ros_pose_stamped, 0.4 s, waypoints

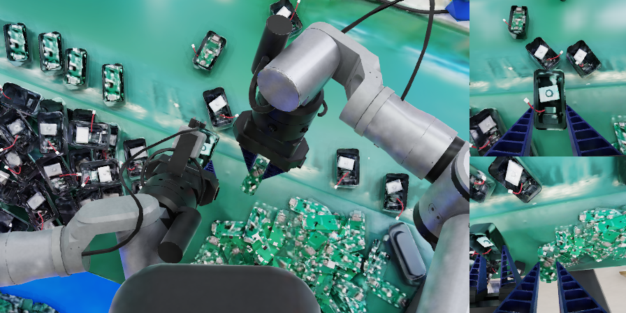R 326 -75 129, -26 16 -95, -49 -87 -1, 25. L 355 31 78, 60 -24 -76, -37 -93 0, 43. Camera 137 -38 1142, 21 0 -98, 1 -100 0
right_pose: {position: {x: 0.3264, y: -0.0753, z: 0.1294}, orientation: {x: -0.957, y: 0.247, z: 0.148, w: 0.044}}
right_gripper: {position: 0.0248}
left_pose: {position: {x: 0.3550, y: 0.0306, z: 0.0779}, orientation: {x: 0.922, y: -0.175, z: 0.340, w: 0.063}}
left_gripper: {position: 0.0426}

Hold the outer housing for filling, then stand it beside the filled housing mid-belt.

right_pose: {position: {x: 0.3407, y: -0.0358, z: 0.1203}, orientation: {x: -0.948, y: 0.279, z: 0.150, w: 0.045}}
right_gripper: {position: 0.0000}
left_pose: {position: {x: 0.3341, y: 0.0164, z: 0.0782}, orientation: {x: 0.909, y: -0.239, z: 0.331, w: 0.087}}
left_gripper: {position: 0.0000}
